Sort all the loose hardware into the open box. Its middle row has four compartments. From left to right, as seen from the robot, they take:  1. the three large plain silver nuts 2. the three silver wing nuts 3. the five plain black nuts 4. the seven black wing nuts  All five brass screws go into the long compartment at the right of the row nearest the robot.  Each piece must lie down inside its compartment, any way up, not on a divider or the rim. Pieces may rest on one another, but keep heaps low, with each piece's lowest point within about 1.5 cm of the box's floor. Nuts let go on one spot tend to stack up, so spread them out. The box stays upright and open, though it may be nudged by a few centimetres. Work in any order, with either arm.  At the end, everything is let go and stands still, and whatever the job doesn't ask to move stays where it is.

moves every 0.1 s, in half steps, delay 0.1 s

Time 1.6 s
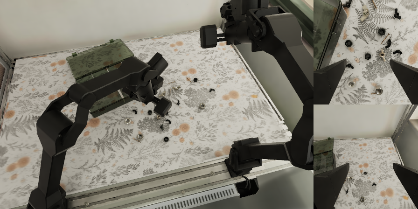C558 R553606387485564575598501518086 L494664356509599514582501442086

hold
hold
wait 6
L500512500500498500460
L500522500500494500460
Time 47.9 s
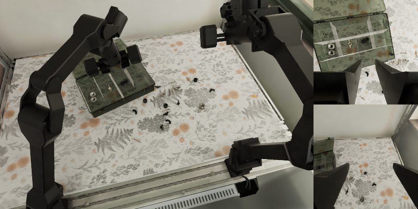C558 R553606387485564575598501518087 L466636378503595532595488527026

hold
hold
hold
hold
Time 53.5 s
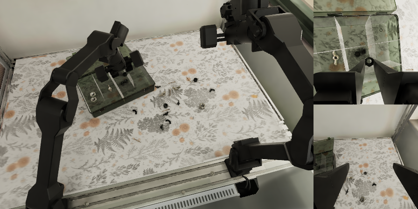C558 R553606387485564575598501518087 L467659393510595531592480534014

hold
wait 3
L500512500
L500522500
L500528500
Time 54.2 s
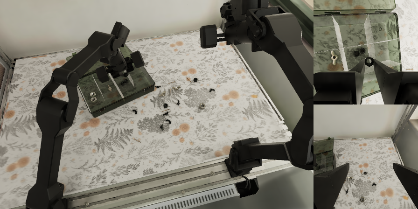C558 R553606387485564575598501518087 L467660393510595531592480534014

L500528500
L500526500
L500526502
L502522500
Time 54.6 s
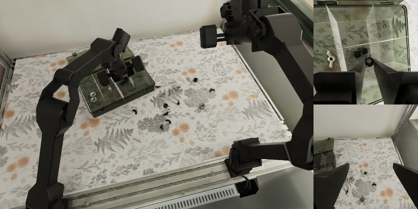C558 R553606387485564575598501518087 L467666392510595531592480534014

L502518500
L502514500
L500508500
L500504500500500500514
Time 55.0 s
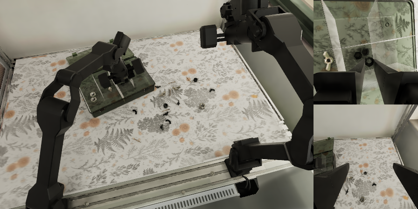C558 R553606387485564575598501518087 L467669392510595531592480534014

L500502500500500500510
L500502500500500500509
hold
hold
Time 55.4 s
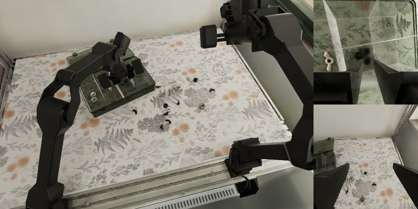C558 R553606387485564575598501518087 L467669393510595531592480534021

hold
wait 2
L498484500
L497464497
L491448496
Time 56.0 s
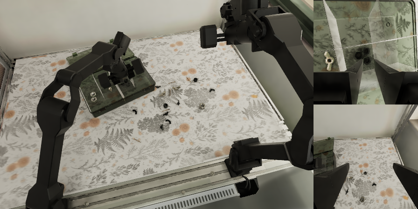C558 R553606387485564575598501518087 L467668392509595531592480534022

L483440492
L508444481500508502500
L539450470499514504500
L557456463498516508506
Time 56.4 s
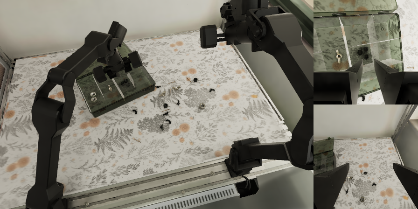C558 R553606387485564575598501518087 L467657390510595530593481531022

L557456463500516508506
L531470480501510504500
L510490494
hold
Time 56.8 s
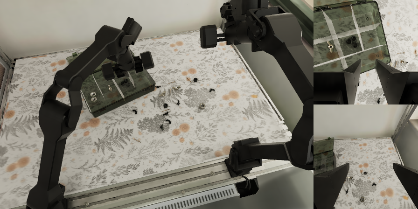C558 R553606387485564575598501518087 L476650384509595529596484523028

hold
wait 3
L523514491498506502500
L579540468498520510500
L640570432496538518500
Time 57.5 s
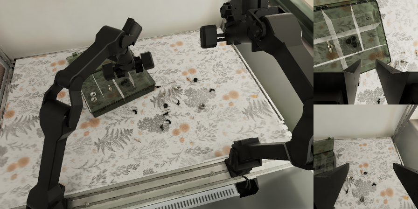C558 R553606387485564575598501518087 L479652383508596528597486520028

L668584405497548522500
L649580399500546520500
L598554427501532513500
L537522469501512506500
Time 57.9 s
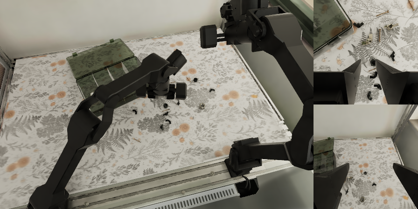C558 R553606387485564575598501518087 L508667365504597525599499490028

L505502497
hold
hold
hold
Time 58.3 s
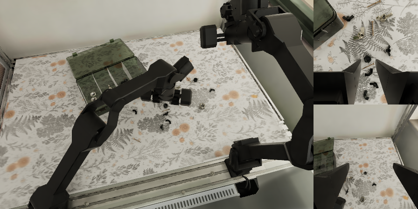C558 R553606387485564575598501518087 L511668363503597525599500487028

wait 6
L500512500500496500500
L502520500500490498500
L500528500500492500500
L498530502500494500500
L498524502
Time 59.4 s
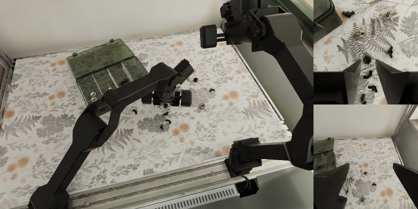C558 R553606387485564575598501518087 L511672363502597526600500492028

L500516500
L500512500
L500510498
L498508500
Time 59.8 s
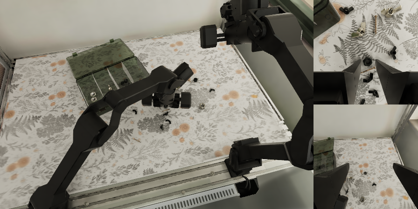C558 R553606387485564575598501518087 L511675363502597526600500492028

L498506500
L500504500500500500472
L498502498500502502472
L498500500500500500484
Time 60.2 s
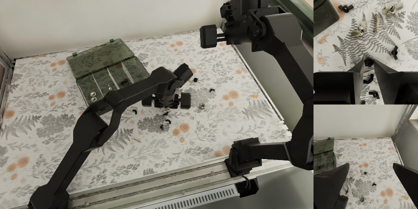C558 R553606387485564575598501518087 L511676363502597526600500492015

L498502500500500500486
L500502500500500500486
L502500500500500500486
L500478500
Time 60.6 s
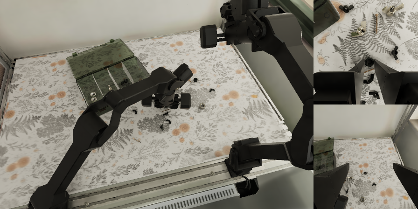C558 R553606387485564575598501518087 L511676363502597526600500492015

L498456500
L471440520501490496490
L440436542500480492490
L423438553500474490490
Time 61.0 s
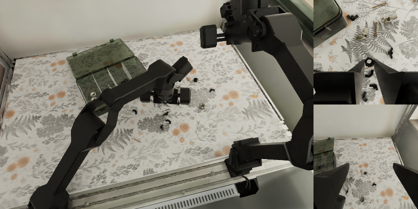C558 R553606387485564575598501518087 L507668366502597526600499496015

L425436553501474488490
L459460530500486492490
L486486509
L505500497
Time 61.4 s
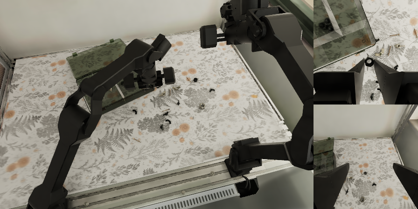C558 R553606387485564575598501518087 L495658375504596526599492511015

L502502498
hold
hold
hold
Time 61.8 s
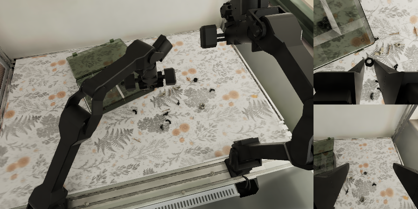C558 R553606387485564575598501518087 L496658374504596526599493511015

L484500515501490496490
L441502555499466485490
L387502594499438475490
L351502613499424469490
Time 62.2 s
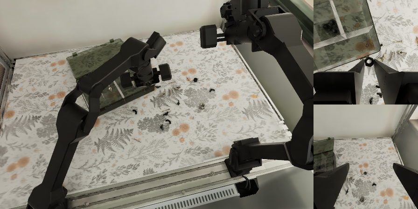C558 R553606387485564575598501518087 L489658381506596527596487525015

L354502597500430469490
L397502562500452480490
L456500523500480490490
L497500503
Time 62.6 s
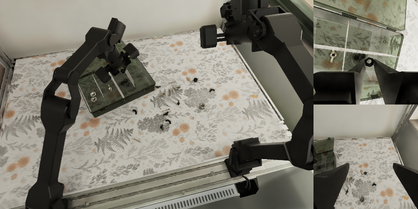C558 R553606387485564575598501518087 L464659397509595530574473562015

L504500499
hold
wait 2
L493508496
L483518492
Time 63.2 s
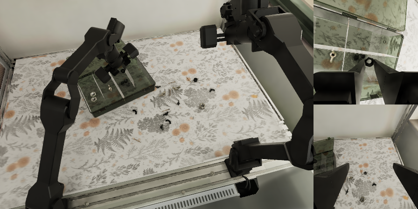C558 R553606387485564575598501518087 L464659397511595530573472562015

L485518493
L490520498
L494522499
L498518500
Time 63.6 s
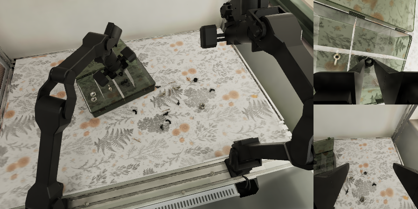C558 R553606387485564575598501518087 L461664396510595530573472562015

L500514500
L500506502
L500506500
L500504500502500502514
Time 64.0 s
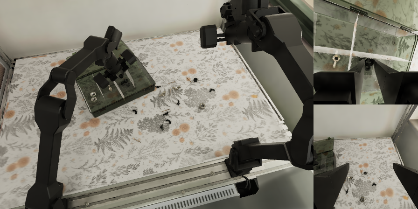C558 R553606387485564575598501518087 L461666396510595530573472562015

L500500500502500502510
L500498500500500500509
hold
hold
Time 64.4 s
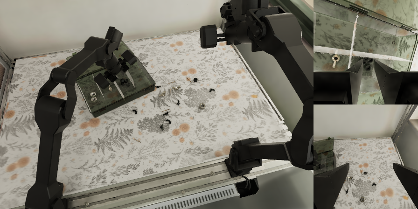C558 R553606387485564575598501518087 L461666396510595531573472562022

hold
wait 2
L506472489
L515442479
L495442474505502503512
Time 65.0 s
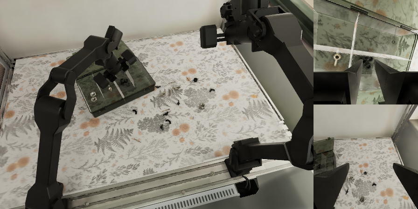C558 R553606387485564575598501518087 L462664394510595530574473562023

L474460476509504508512
L474486486505502507505
L493492496
hold
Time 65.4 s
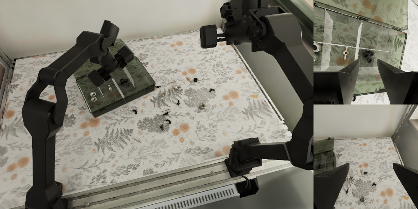C558 R553606387485564575598501518087 L459656391507594533576473559035

hold
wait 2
L494492501
L476478499506504501500
L448452493511508504500
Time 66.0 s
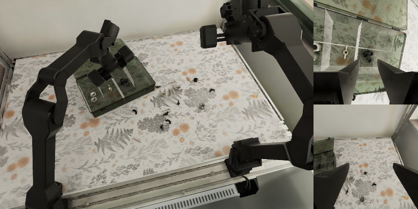C558 R553606387485564575598501518087 L459655391507594534576473559035

L426430484517512508500
L409412474520516512500
L395404463523518517500
L388400449526518520500
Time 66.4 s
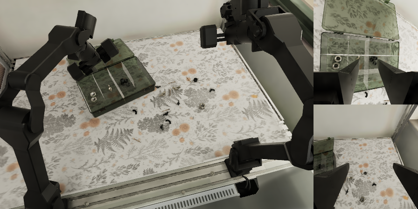C558 R553606387485564575598501518087 L443640387506590544582471549035

L387404435527516524500
L390412423527516528500
L400422415524516532500
L411434411524514532500
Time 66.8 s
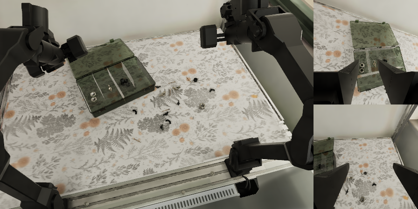C558 R553606387485564575598501518087 L421621374498581559592478533035

L425448412519510533500
L438458419516508530500
L453470433513506527500
L466482448510504521500
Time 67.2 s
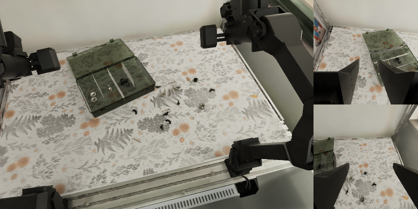C558 R553606387485564575598501518087 L407611358488571570597493523035

L482490470505504513500
L493496486
L499500496
hold
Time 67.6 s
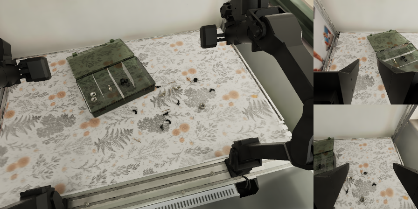C558 R553606387485564575598501518087 L403608353484567573598500521035

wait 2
R497512505497498497500
R491544523486490489500
R483588541473480482500
R478628553462472475500
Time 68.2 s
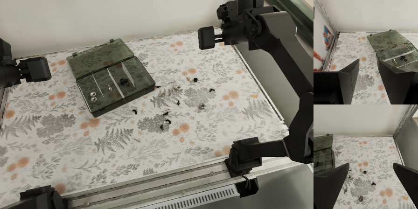C558 R552612390485569571597498523087 L403608353484567573598500521035

R476656552456464474500
R477672542454460476500
R480672524455460480500
R485654511459464483500
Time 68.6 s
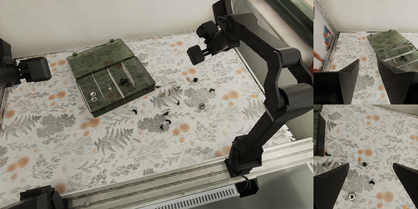C558 R548643398483589542588494548087 L403608353484567573598500521035

R490624500468470489500
R495578497480482496500
R498532498492492498500
R500506500
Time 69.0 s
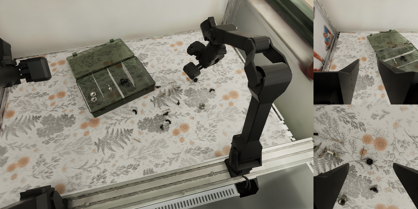C558 R546664398483596521577500563087 L403608353484567573598500521035

hold
hold
hold
hold
R500512500500498500460
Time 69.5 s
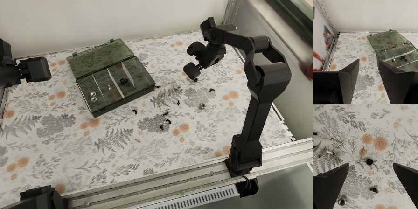C558 R546665398483596521577500563087 L403608353484567573598500521035

R500524500500496500460
R500528498500494500460
R500528498500494500476
R500528498
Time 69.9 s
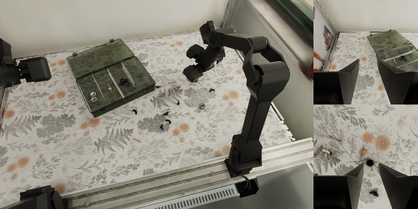C558 R546669398483596520576500565029 L403608353484567573598500521035

R500530498500496500500
R500530500
R500528502
R500520500
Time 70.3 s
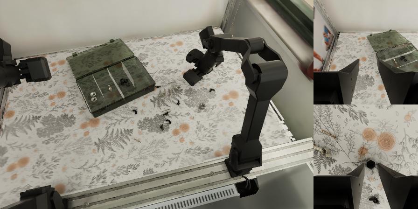C558 R547674398482596520574499567025 L403608353484567573598500521035

R502514498
R500508498
R500506500
R500502500500500500475
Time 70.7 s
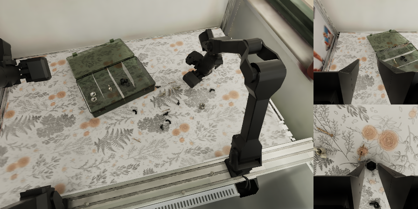C558 R547677398482596520574499567025 L403608353484567573598500521035

R500502498500500500475
R500500498500500500486
R500500500500500500487
R500500500500500500487
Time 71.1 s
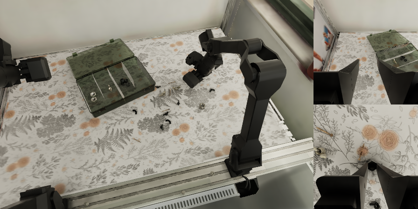C558 R547677398482596520574499567014 L403608353484567573598500521035

R500500500500500500487
R500478498
R500456500
R474448498502500502490
R448452495
R434456492501500504490
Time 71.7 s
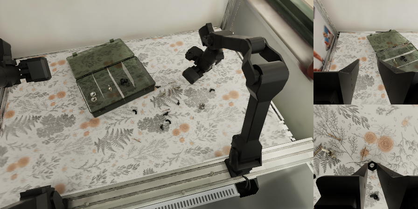C558 R543669397482596520574500567014 L403608353484567573598500521035

R434452492
R462472496
R488490499
R504502501
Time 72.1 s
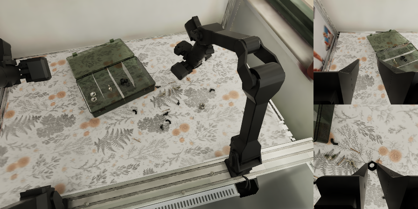C558 R533662396480596521574501567014 L403608353484567573598500521035

hold
hold
hold
hold
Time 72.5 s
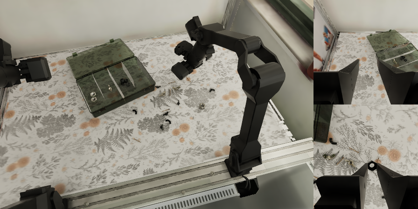C558 R533662396480596521574500567014 L403608353484567573598500521035

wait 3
R491498504500502502490
R461496512502502502490
R422490522503502505490
R384488524505502505490
R355484520505502507490
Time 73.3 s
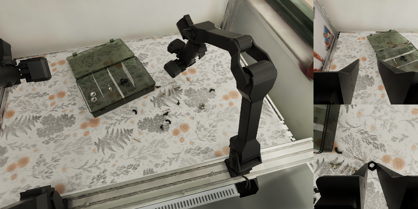C558 R523661399479595523575501566014 L403608353484567573598500521035

R331486506504502509490
R318488489504502511490
R320492473503504513490
R333494458503504513490
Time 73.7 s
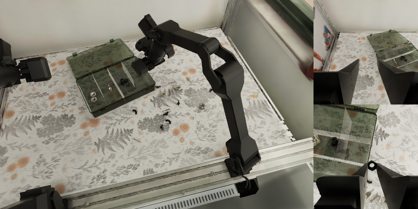C558 R489660400474593526576503565014 L403608353484567573598500521035

R357496451501502513490
R391500456500502510490
R435500472501502506490
R477500491
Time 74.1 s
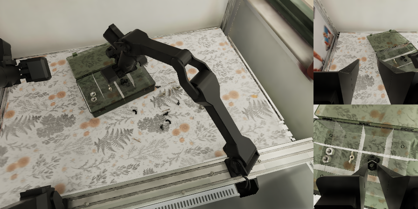C558 R463660391468591527576507564014 L403608353484567573598500521035

hold
hold
hold
hold
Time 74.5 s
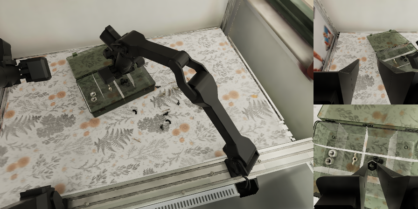C558 R461660391468591528577507563014 L403608353484567573598500521035

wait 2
R498510500
R500522502
R502530502
R502530502
R502528502
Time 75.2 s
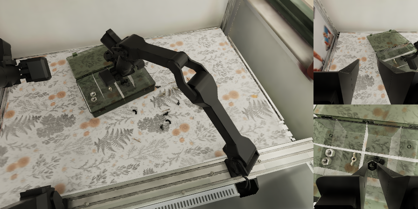C558 R461664391468590528577507564014 L403608353484567573598500521035

R500530502
R500526500
R500516500
R502510500
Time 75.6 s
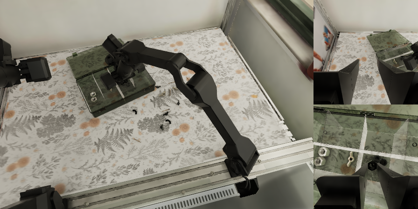C558 R461669391468590528577507564014 L403608353484567573598500521035

R500506500500502500514
R502502500500502500510
R500500498498500500509
R502502498498500498495
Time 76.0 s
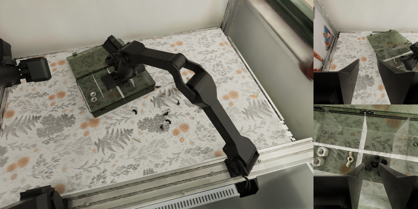C558 R461670391468590529577507563023 L403608353484567573598500521035

hold
hold
hold
hold
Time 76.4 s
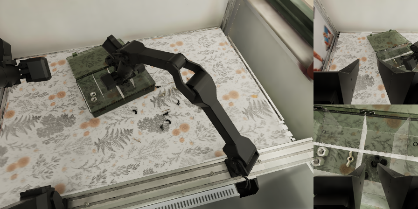C558 R461670391469591528577507563023 L403608353484567573598500521035

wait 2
R502486500
R502468498
R512452501
R518444500
R523446478497500497500
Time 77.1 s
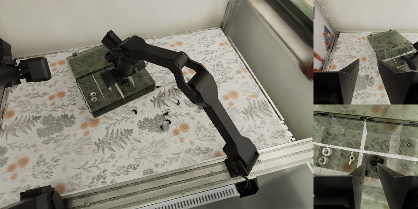C558 R463663391469591528577507563023 L403608353484567573598500521035

R524446456493500494500
R524448446492502490500
R524448448492502490500
R526448448492502490500
